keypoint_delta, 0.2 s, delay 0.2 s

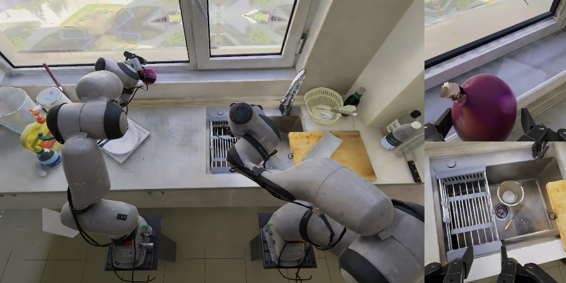R 120 873 505, 15 94 32, 98 -8 -20, 40. L -378 960 946, 31 77 56, 87 0 -49, 89. Camera 1180, -2 87 49, 100 2 0

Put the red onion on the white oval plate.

R500500500504500499496500501 L504505514504500497496501502
